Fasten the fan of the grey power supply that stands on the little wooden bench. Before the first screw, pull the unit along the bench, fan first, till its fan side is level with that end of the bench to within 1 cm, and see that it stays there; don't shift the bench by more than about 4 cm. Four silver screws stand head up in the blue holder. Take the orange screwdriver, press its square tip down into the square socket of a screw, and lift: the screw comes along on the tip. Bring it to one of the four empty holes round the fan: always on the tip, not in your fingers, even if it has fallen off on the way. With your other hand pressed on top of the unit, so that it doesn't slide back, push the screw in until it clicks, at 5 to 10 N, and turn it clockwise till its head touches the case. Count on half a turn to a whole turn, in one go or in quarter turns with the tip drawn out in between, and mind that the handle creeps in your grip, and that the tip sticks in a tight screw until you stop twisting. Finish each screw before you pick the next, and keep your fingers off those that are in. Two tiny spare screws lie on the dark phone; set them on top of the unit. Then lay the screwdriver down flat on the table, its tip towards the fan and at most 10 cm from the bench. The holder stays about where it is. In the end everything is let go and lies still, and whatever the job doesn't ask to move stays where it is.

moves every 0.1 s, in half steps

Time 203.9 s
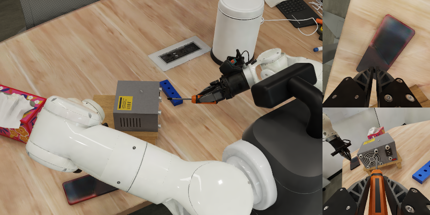C546 R527733485410541486502536593024e647693444 L454754428506600506422501563003e455635367

L515436528502506501497
L522410540502506501497
L529394559502508501497
L534394566502510501497
L539406584503512502497
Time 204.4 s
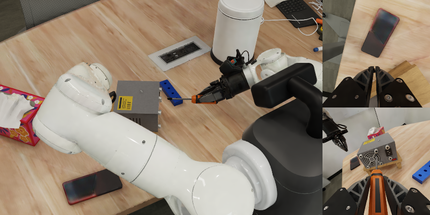C546 R527733485410541486502536593024e647693444 L460731439506600505426501567003e461625371

L544418592503514502497
L552444601502516501497
L556462609502516501497e542512583
L561486612501518498497e544530592
L565498614501518498497
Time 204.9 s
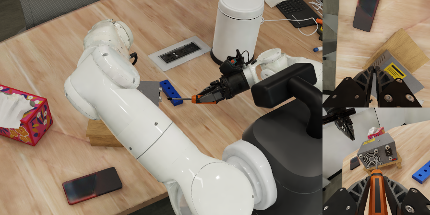C546 R527733485410541486502536593024e647693444 L473720465507600505436500577003e472625389

L560512604500516500497
L553518595502514501497
L531536555502508501497
L515548521
L505540503
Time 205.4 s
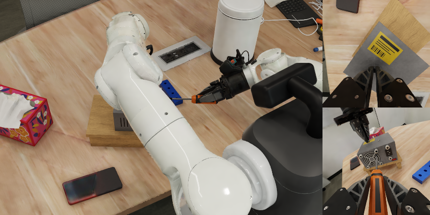C546 R527733485410541486502536593024e647693444 L482727480507600505442500582003e481635403

L504524500
L502512501
L502506501
L502502501500500500514
L502502501500500500508
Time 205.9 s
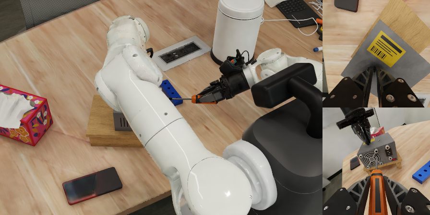C546 R527733485410541486502536593024e647693444 L482729480507600505442500582009e481637404

hold
hold
hold
hold
hold
L502500501500500500511
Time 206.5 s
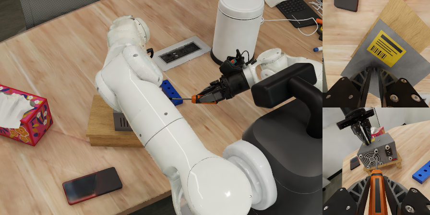C546 R527733485410541486502536593024e647693444 L482729480507600505442500582013e481637404

L502500501500500500511
L500500500500500500506
hold
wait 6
R502514494506500499490 L500484500
R504528490512500500490 L500470500
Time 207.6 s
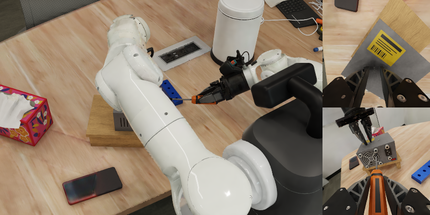C546 R527734485410541488502533594024e647693444 L482727480507600505442500582021e481635403

R509554478522500499490 L498448489
R514576471528502497490 L494434475
R516586463529500495490 L491432461
R514586464530500498490 L489436453
R512578470524500499490 L493454462
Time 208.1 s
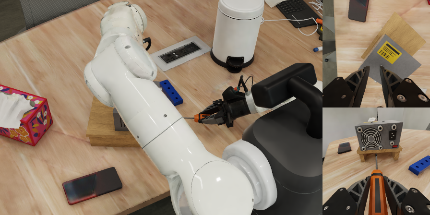C546 R530753479410544501503506600024e650695438 L480713472507600505442500582021e478625395

R508572472515498498490 L496468476
R506558487508500498490 L501486487
R500546496 L500494496
R501530498
R500516500
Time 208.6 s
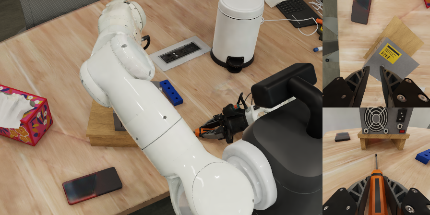C546 R531765477411545503503500600024e649699435 L480710470507600505442499582021e477622392

R498506499
hold
R498500499500500500519
R498500499500500500519
R498500499500500500515
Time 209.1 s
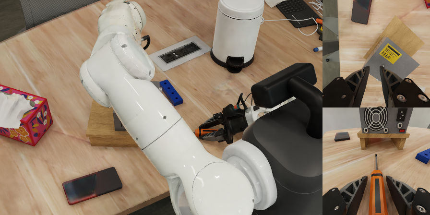C546 R531765477411545503503500600040e649699435 L480710470507600505442500582021e477622392

hold
hold
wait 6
R507486500
R513472499
R527454503
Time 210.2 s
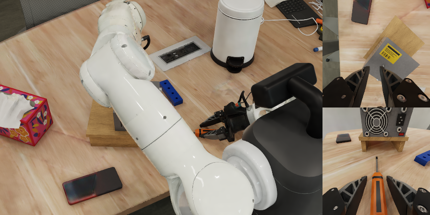C546 R533761476411545503503500600041e651696436 L480710470507600505442500582021e477622392

R535442501
R545438500
R549438498
R537456497
R523472498
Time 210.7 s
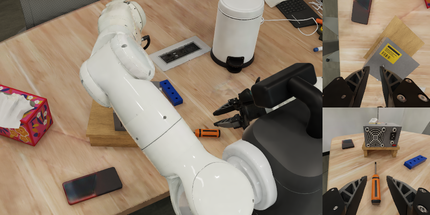C546 R542747476411545503503500600041e660681437 L480710470507600505442500582021e477622392

R511488498
R504496500
hold
hold
hold
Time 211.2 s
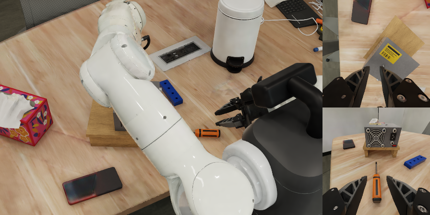C546 R543746476411545503503500600041e661679437 L480710470507600505442500582021e477622392

hold
hold
hold
hold
hold
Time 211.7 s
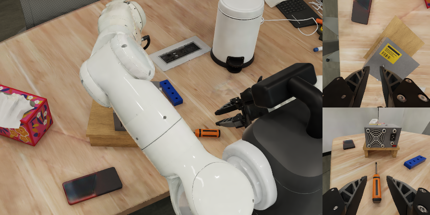C546 R543746476411545503503500600041e661679437 L480710470507600505442500582021e477622392

hold
hold
hold
hold
hold
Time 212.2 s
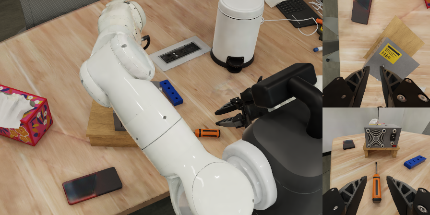C546 R543746476411545503503500600041e661679437 L480710470507600505442500582021e477622392

done
